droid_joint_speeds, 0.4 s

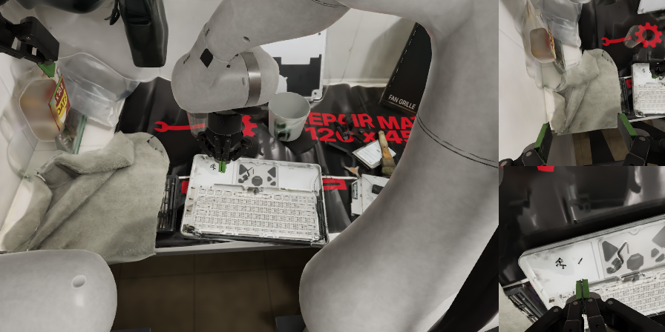R joints 8 13 14 -139 4 143 34, 416 -34 54, -17 4 -98, -26 -97 0, 3. L joints 4 -62 5 -162 1 125 10, 345 269 371, 43 -1 -90, -2 -100 0, 87. Camera -125 -5 694, 64 -11 -76, -10 -99 6

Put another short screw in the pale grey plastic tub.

[-0.11, -0.07, -0.07, 0.07, -0.02, -0.09, -0.09, 1.00, 0.00, 0.00, 0.00, 0.00, 0.00, 0.00, 0.00, 0.00]
